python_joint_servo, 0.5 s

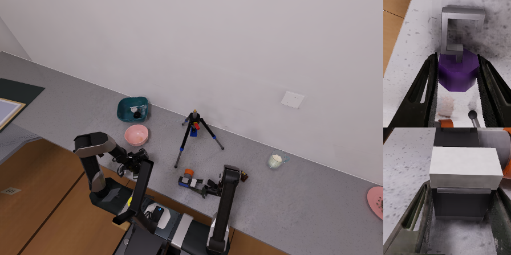R joints 10 131 -25 -41 75 -70, 226 -123 27, -9 97 -22, 100 9 0, 42. L joints -41 97 -24 -1 0 -161, 165 170 21, 12 -23 -97, 88 48 -1, 31. Camera -161 -277 1152, 54 24 -81, 41 -91 0
right.servo_j([0.168, 2.287, -0.437, -0.711, 1.306, -1.220])
right.gripper.move(0.042)
left.servo_j([-0.724, 1.684, -0.418, -0.016, -0.007, -2.807])
left.gripper.move(0.031)

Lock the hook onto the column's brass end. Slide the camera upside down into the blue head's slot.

right.gripper.move(0.000)
left.servo_j([-0.746, 1.554, -0.635, 0.197, 0.034, -2.712])
left.gripper.move(0.000)
